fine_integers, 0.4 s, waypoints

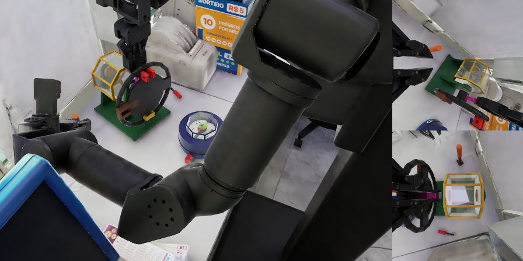R 464 -12 215, 4 7 -100, -28 -96 -8, 14. L 520 192 160, 29 -71 -64, -93 -38 0, 22. Camera -21 596 847, 27 -58 -77, -90 -43 0
46414,-1157,21516,-30342,4324,-524,1396,52019,19246,15997,20647,-13896,9646,2196

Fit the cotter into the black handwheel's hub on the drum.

46455,-1078,20412,-30366,4352,-592,0,52012,19208,16082,20638,-13903,9659,2274
